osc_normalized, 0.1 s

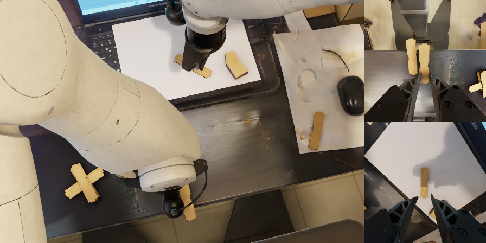R 463 -87 86, -1 0 -100, 74 -68 0, 35. L 235 37 35, 1 0 -100, 2 100 0, 20. Camera 102 39 817, 31 -7 -95, -23 -97 0

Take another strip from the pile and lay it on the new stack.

[0.002, -0.003, -0.034, 0.000, -0.013, -0.014, 0.11, -0.013, -0.027, -0.005, 0.000, 0.000, 0.000, 0.67]
